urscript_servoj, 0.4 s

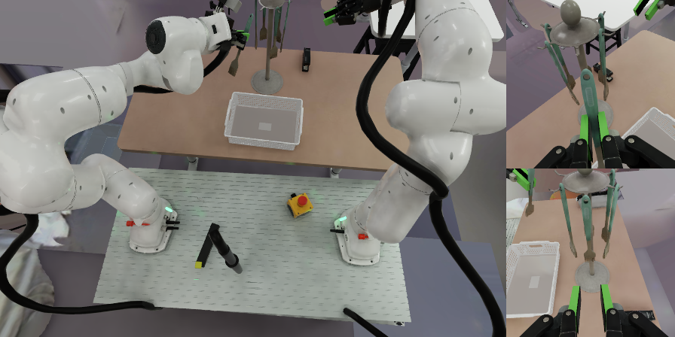R joints 63 8 -68 -101 63 96 -100, 594 -213 346, 7 82 -57, 100 -9 -1, 28. L joints -30 -26 -7 -144 -21 176 21, 477 68 358, 67 -52 -53, -61 -79 0, 13. Camera -258 -5 980, 40 2 -91, 6 -100 0
servoj([1.1051, 0.1319, -1.1869, -1.7611, 1.1040, 1.6731, -1.7405]) # right
rq_move(175) # right
servoj([-0.5257, -0.4546, -0.1297, -2.5153, -0.3707, 3.0722, 0.3682]) # left
rq_move(218) # left

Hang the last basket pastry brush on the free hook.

rq_move(177) # right
servoj([-0.4455, -0.3433, -0.2028, -2.4490, -0.3410, 3.1621, 0.3140]) # left
rq_move(255) # left
